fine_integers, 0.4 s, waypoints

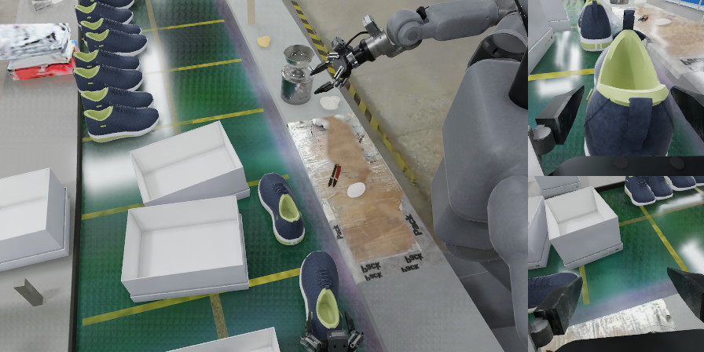R 422 -340 260, 77 20 -60, 26 -97 0, 88. L 294 278 46, 23 -93 -28, -97 -24 0, 88. Camera 367 700 1039, 13 -63 -76, -98 -20 0
42156,-33985,26013,-26922,-3536,-13460,8820,29389,27762,4596,16109,-12631,12097,8766

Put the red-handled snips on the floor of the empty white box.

42156,-33985,26013,-26922,-3536,-13460,8820,28567,30590,9798,16076,-12643,12079,8820
